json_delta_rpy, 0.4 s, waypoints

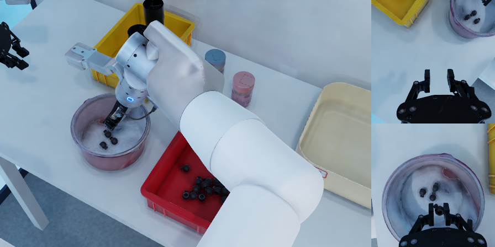R 444 147 83, 2 40 -92, 100 -1 1, 16. L 424 356 183, 30 -36 -88, -77 -64 0, 27. Camera 33 -265 853, 50 30 -81, 51 -86 0

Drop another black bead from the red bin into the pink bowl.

{"right": {"position": {"x": -7.2, "y": 17.1, "z": -45.0}, "rotation": {"roll": 2.5, "pitch": 0.8, "yaw": 0.5}, "grip": 0.39}, "left": {"position": {"x": 0.1, "y": 0.2, "z": 0.6}}}
